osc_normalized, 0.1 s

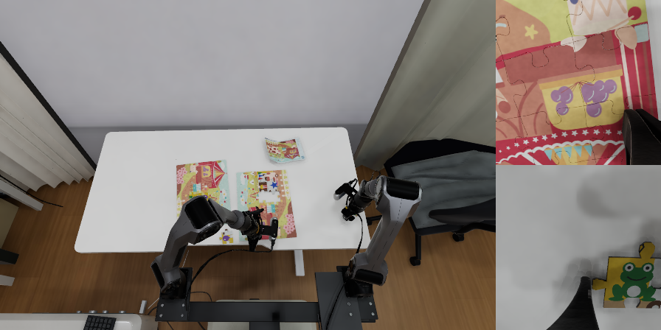R 269 -374 21, 0 -1 -100, 63 -78 1, 68. L 179 18 15, 10 -17 -98, -98 12 -13, 0. Camera -142 33 1144, 50 2 -87, -1 -100 -2

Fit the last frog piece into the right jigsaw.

[-0.002, 0.003, -0.005, -0.003, 0.001, -0.011, -0.38, 0.000, 0.003, 0.000, 0.000, 0.000, 0.000, 1.00]
